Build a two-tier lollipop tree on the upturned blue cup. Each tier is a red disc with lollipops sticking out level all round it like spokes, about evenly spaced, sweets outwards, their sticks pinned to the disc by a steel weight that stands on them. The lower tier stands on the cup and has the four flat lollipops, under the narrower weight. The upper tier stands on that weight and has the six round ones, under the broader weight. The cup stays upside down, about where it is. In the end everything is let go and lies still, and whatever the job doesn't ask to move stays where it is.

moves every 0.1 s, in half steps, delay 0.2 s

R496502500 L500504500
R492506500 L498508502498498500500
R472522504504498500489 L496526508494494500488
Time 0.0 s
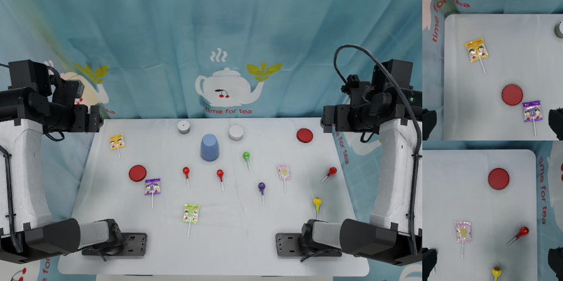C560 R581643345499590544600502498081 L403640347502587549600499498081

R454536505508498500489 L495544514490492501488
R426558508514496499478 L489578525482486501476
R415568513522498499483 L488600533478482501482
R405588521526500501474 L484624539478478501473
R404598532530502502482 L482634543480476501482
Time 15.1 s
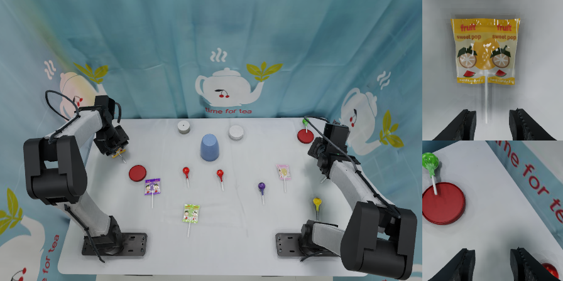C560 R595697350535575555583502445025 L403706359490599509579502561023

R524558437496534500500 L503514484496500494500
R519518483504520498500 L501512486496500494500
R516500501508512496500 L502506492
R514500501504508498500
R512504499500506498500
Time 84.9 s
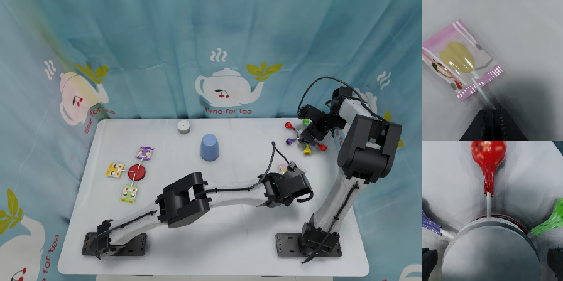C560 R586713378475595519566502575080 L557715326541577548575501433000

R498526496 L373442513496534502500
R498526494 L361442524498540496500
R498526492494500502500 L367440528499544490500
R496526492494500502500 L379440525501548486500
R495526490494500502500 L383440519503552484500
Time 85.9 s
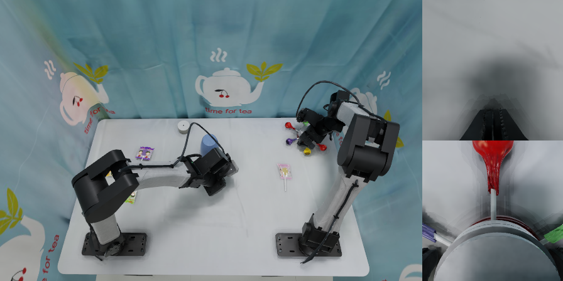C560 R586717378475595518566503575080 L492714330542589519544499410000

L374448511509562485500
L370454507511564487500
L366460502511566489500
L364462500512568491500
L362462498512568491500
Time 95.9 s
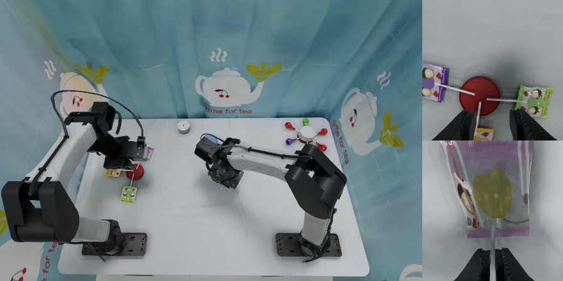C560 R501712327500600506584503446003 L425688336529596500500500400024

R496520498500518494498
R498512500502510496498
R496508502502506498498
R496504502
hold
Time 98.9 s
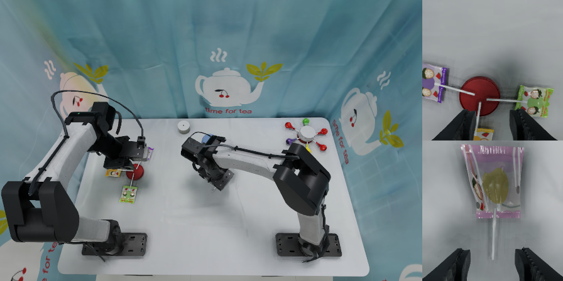C560 R498706327503600506578501438036 L425688336529596500499500400024

R660488573511416489527 L613500486501452510500
R653498579514408491517 L629502483501436514500
R641496586518402499514 L637506486501422516500
R632490595522398503506 L638506494501414516500
R628490595522396505500 L641516506501408516500
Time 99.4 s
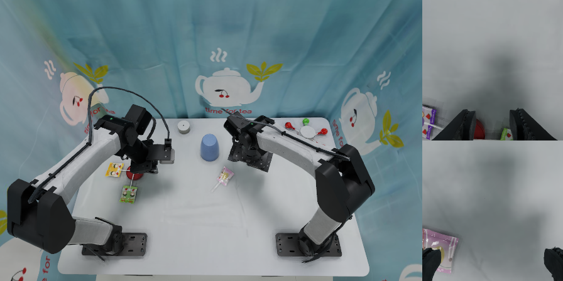C560 R528700341505599510594499467077 L447687331525597501510498400024

R621490593522394507500 L645524514503406516500
R617492593523392509500 L645552512505408514500
R615492592523390511500 L645574508505410512500
R612492598523390513500 L621586509507420510500
R608490604525390517500 L603584512508430506500
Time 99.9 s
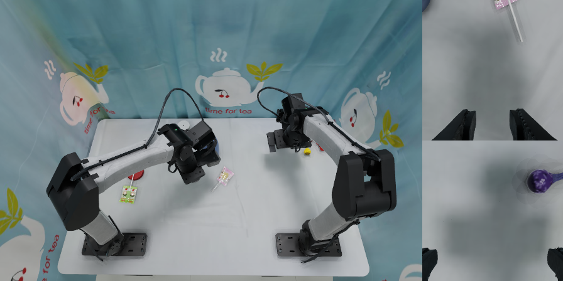C560 R564700359497599516598500520080 L482696325511599502552496415024

R593490591523398517500 L565556520512448501500
R576494572519406517500 L541530524514464499500
R536504542515426515500 L521508525514476497500
R509512520511446515500 L513500523512486497500
R484510503509464514500 L507500520512490499500
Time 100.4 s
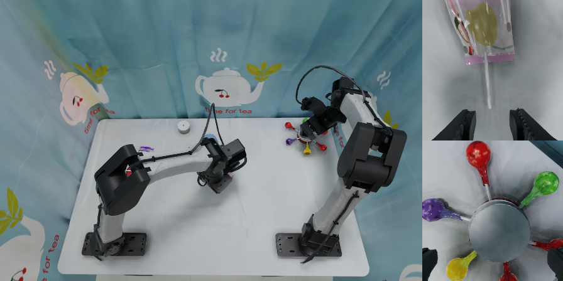C560 R589701378484597519577501563080 L495708324506600503573498432024

R480502503507478514500 L503502518510494501500
R482494509509486512500 L503502516510494501500
R484494509509492512500 L503502516510496501500
R486494509509494512500 L503502514510496501500
R486494509507494512500 L503502510506498502500
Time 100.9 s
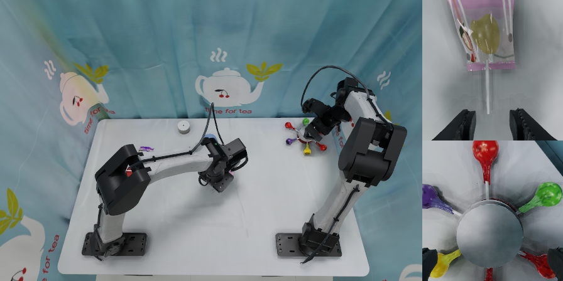C560 R588703377480597516568502573080 L495708325507600505575499434024

R486494509507496510500 L502500506
R492496508504498508500
R496498506
R500498504
R502500504
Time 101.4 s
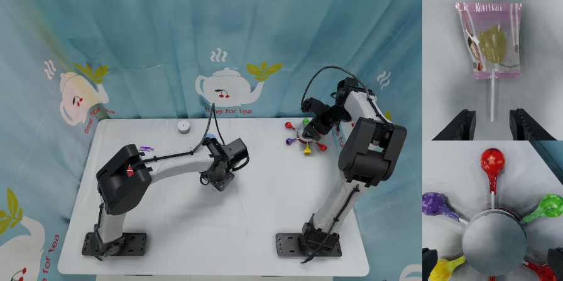C560 R585702378474595518566504575080 L496708326506599508576501435024

R504500502
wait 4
R502514500 L500516500
R502528500 L502532502
R502546498 L502544502
R500564494 L500552500
R497570490 L496546498
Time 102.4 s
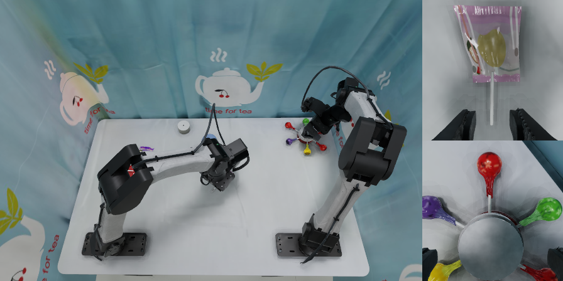C560 R586703380474595520566503575080 L497710327506599509576501435024

R498568492 L494536496
R500552496 L494522496
R500542496 L494516496
R500530494 L492514496
R498524492 L490514495
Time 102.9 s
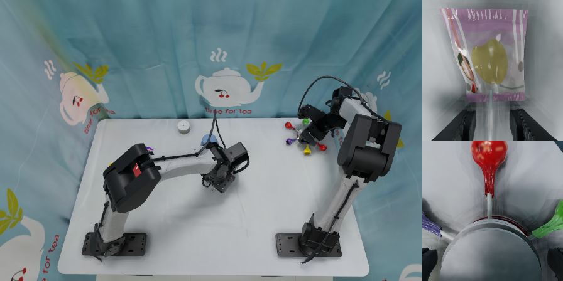C560 R586714379474595518566504575080 L497714327507599509576501435024

R497518488 L490514495
R497516486 L488514495
R495516484 L490510495
R495516484 L494508496
R495514484 L496504498
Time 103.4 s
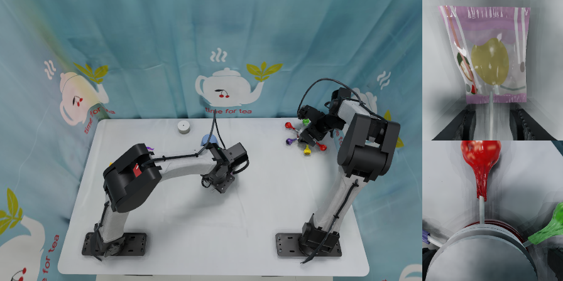C560 R586715380474595520566502575080 L496715327506599509576501435024

R497512486 L496504498
R498506492 L496504498
R500502496 L498504496
L498504496
L496504496
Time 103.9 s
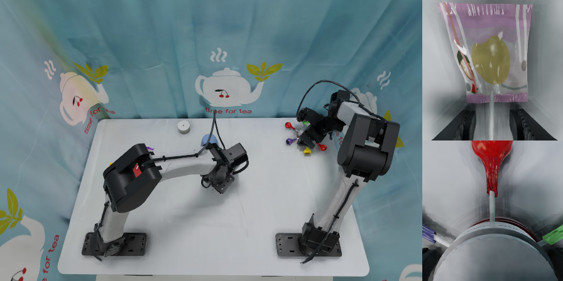C560 R586717378474595518566504575080 L496715327506599509576501435024

L496502498500500500476
L496498498500500500476
L498498496498500500492
L500500494
L498486494498502498500
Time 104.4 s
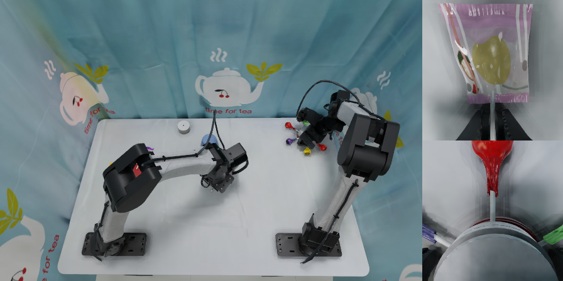C560 R586717378474595518566504575080 L496715328505599510576503435003

L496472494
L463456486496516500498
L433440480494530502498
L382444477492552504498
L353452486492568504498
L334470497494580506498
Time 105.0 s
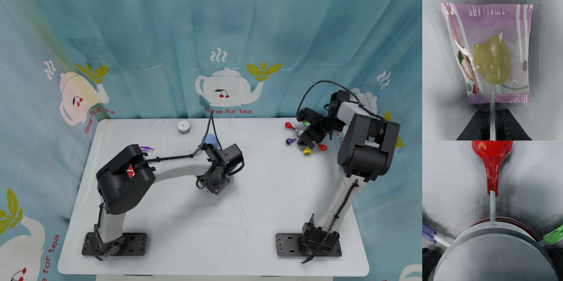C560 R586717378474595518566504575080 L490713324504600506570502429003

L332478508494590508498
L341482523496596508498
L342482537496602508498
L349484553499602510498
L353486560501602510498
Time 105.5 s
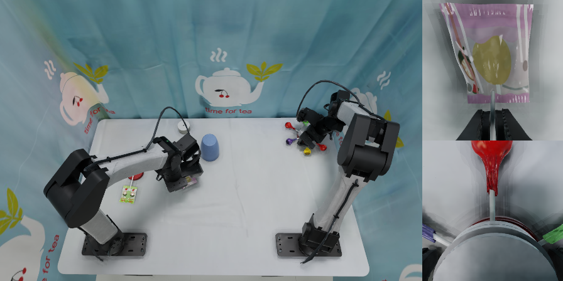C560 R586717378474595518566504575080 L452710327499600500532500405003

L389492552501586510498
L422500540502572508498
L459506526504552504498
L479514515502534502498
L484512509502518502498
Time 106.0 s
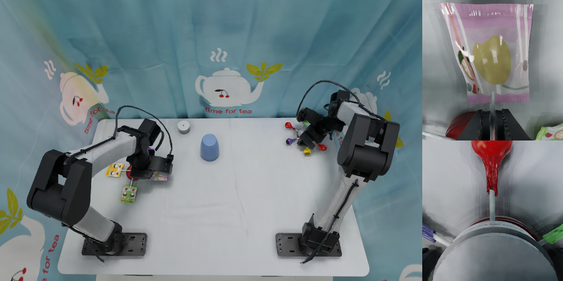C560 R586717378474595518566504575081 L430711337494600501489500401003

L488508509502510500498
L492502506502506500498
L494498506
L496498502
L496496500
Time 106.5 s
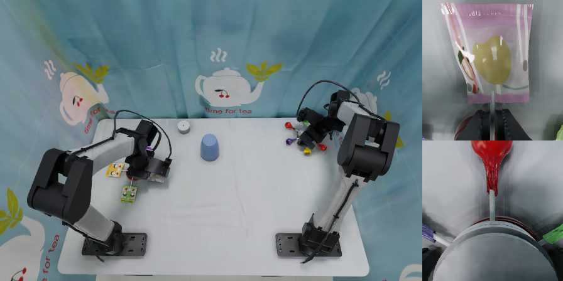C560 R586717378474595518566504575081 L429713338494600502482501402003

L496496500
L496496500
L496496500
L498496500
L500496500
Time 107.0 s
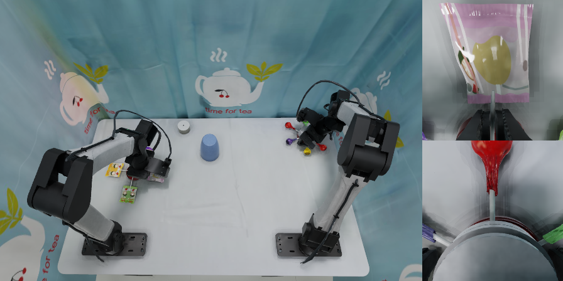C560 R586717378474595518566504575081 L428713338494600502481501402003

hold
hold
hold
hold
L500496502
L502496504
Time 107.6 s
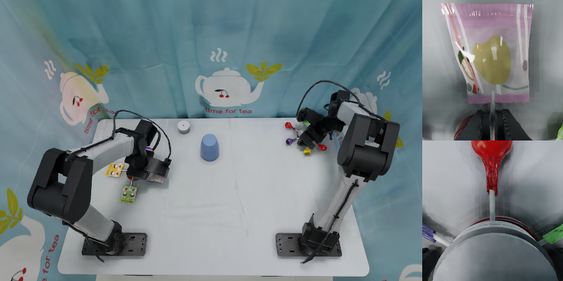C560 R586717378474595518566504575081 L428713338494600501481500402003

L502496504
L502496504
L502496504
L502498504
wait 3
L500498502500500500524
L500498502500500500524
L500498502500500500517
L500498498
L500486498
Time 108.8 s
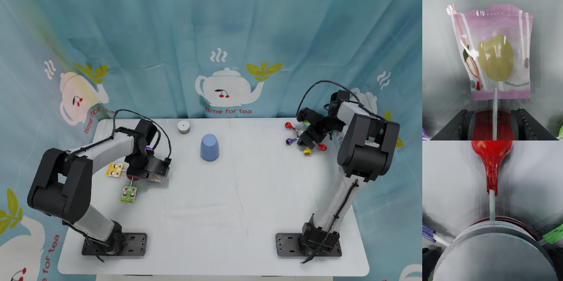C560 R586717378474595518566504575081 L428712338494600502481501402026

L500472498
L511454513500492494505
L520442527499486490505
L548456563497468474519
L573480588492452460516
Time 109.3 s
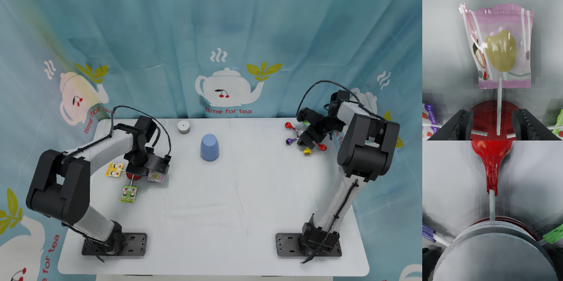C560 R586717378474595518566504575081 L429706342495600504482503402030

L594506611489438449526
L607516622491430442518
L618510634500426436518
L623502649510422433509
L616500644514426437505
